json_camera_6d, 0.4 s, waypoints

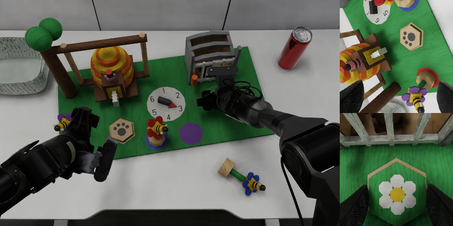R 137 -50 963, -9 -15 99, 99 -14 7, 59. L -174 48 713, 11 -16 98, -33 93 18, 75. Camera 889, 0 -41 -91
{"right": {"position": [0.137, -0.050, 0.963], "rotation": [-0.125, -0.980, -0.157, 0.988, -0.137, 0.068], "gripper": 0.059}, "left": {"position": [-0.174, 0.048, 0.713], "rotation": [0.939, 0.341, -0.053, -0.326, 0.927, 0.184], "gripper": 0.075}}

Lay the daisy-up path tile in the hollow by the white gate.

{"right": {"position": [0.136, -0.048, 0.970], "rotation": [-0.141, -0.989, -0.033, 0.988, -0.143, 0.062], "gripper": 0.018}, "left": {"position": [-0.174, 0.048, 0.713], "rotation": [0.938, 0.342, -0.053, -0.327, 0.927, 0.186], "gripper": 0.076}}
